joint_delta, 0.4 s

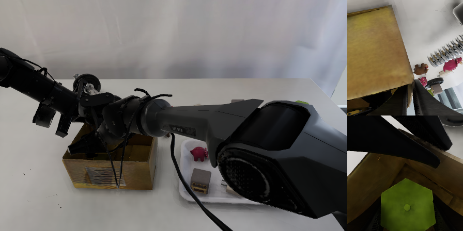R joints 49 142 -114 7 29 12, 412 174 45, 44 46 -77, 59 -80 -14, 47. L joints -1 126 -93 -52 67 -55, 458 183 95, 17 -66 -73, 96 -5 27, 6. Camera -8 -16 457, 80 1 -60, 0 -100 -1

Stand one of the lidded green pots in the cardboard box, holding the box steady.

R498519473500505495498 L500500500500500500495
